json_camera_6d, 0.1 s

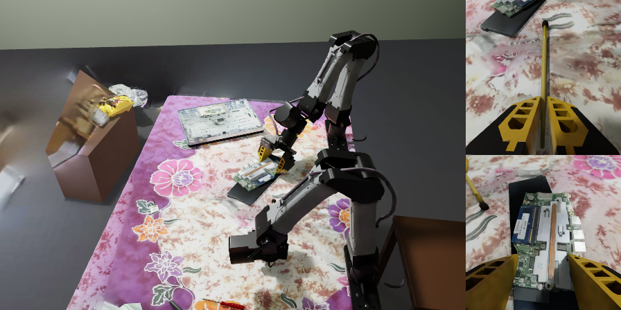R 130 34 1398, -54 84 9, -66 -49 57, 68. L 104 246 1161, 8 8 99, 99 14 -9, 8. Camera 954, 1 -76 -65
{"right": {"position": [0.130, 0.034, 1.398], "rotation": [-0.523, -0.246, -0.816, -0.662, -0.486, 0.571], "gripper": 0.068}, "left": {"position": [0.104, 0.246, 1.161], "rotation": [0.143, -0.987, 0.068, 0.986, 0.136, -0.094], "gripper": 0.008}}

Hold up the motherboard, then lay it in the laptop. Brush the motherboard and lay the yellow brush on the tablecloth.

{"right": {"position": [0.128, 0.033, 1.397], "rotation": [-0.528, -0.238, -0.815, -0.662, -0.487, 0.570], "gripper": 0.028}, "left": {"position": [0.108, 0.248, 1.164], "rotation": [0.126, -0.989, 0.083, 0.985, 0.115, -0.124], "gripper": 0.000}}
